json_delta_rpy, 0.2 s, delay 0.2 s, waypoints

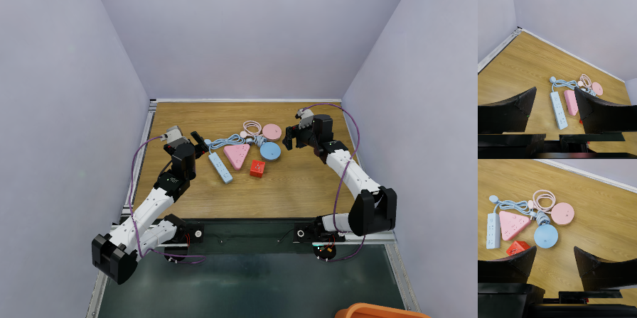R 380 -192 178, 73 40 -55, 43 -90 -8, 82. L 313 234 244, 97 16 -21, 22 -91 36, 82. Camera -162 59 955, 49 -2 -87, -1 -100 1

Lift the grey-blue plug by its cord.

{"right": {"position": {"x": 36.5, "y": 58.0, "z": -21.3}, "rotation": {"roll": -9.4, "pitch": 8.0, "yaw": 18.9}, "grip": 0.90}}
